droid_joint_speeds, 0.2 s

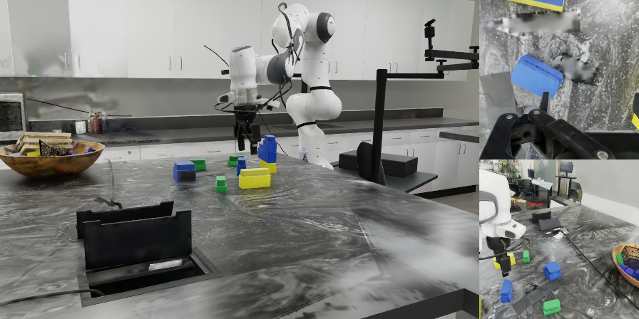R joints -2 -1 8 -130 3 125 25, 495 58 88, -7 3 -100, 38 92 0, 88. Camera 1552 961 325, -73 -65 -18, -67 75 1

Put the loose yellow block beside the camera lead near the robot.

[0.09, 0.23, 0.06, 0.30, -0.02, -0.06, 0.25, 0.00]
